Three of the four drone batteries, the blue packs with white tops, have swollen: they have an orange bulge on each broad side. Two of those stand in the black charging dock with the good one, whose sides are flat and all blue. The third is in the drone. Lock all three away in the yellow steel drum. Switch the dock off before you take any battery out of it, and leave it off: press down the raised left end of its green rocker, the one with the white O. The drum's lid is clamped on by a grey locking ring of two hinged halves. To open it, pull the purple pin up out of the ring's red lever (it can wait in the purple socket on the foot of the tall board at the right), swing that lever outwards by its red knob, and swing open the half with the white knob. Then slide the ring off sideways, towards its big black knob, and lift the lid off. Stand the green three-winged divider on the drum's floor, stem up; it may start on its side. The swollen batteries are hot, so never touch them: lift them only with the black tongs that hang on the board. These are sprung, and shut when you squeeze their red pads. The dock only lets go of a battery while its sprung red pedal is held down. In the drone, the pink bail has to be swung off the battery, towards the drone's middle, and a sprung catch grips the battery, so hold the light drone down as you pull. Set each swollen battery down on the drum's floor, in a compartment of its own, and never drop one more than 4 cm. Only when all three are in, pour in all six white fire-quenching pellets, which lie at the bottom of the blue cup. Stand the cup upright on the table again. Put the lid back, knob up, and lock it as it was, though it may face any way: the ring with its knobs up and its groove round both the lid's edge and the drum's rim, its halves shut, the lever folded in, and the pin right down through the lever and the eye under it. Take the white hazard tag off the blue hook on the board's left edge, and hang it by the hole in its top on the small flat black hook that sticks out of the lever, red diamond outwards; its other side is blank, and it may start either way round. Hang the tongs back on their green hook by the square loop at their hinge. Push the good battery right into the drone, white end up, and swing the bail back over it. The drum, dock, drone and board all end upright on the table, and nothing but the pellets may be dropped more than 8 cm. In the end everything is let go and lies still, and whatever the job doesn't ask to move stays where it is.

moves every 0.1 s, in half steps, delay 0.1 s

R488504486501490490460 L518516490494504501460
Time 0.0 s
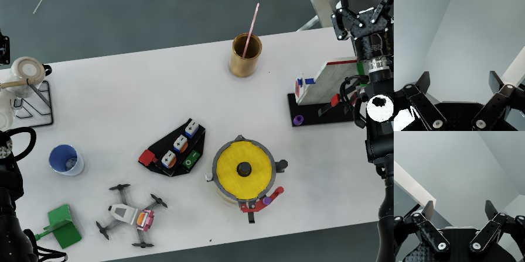C574 R586690384482474595568427493088e601703261 L394682364491466594457417465088e420694245

R474508470501482478460 L533532482489506505460
R475514464500478472460 L536542473487508506460
R473512462502476470475 L534544473485508506460
R475512462502478470487 L538544473485508506460
R471512462502478470495 L538544473485508506471
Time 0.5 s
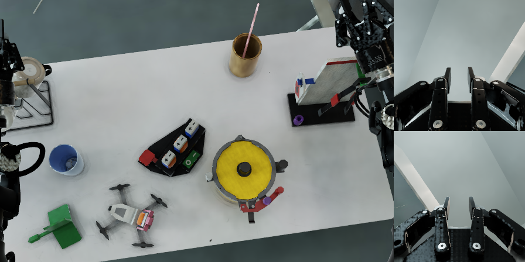C574 R579692376460479589551414502035e606702257 L404690360499475597458412477019e410695236

R471512462504478470500 L540546473485508504490
R471512460504478470500 L540546473485508504500
R471514460504478470500 L542546474485508506500
R471512462504478470500 L540544473485508506500
R471510462504478470500 L542544474485508506500
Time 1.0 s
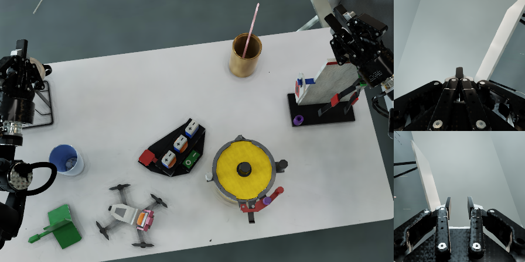C574 R570696365438490578525403507032e612698255 L415701353507488599461408491000e404695228

R469506461506478471500 L542544474485508506500
R469508461506478471500 L542544474485508504500
R469508461508478471500 L542544476485508504500
R469510459508478471500 L542544476485508506500
R469508459508478473500 L542542474485508506500
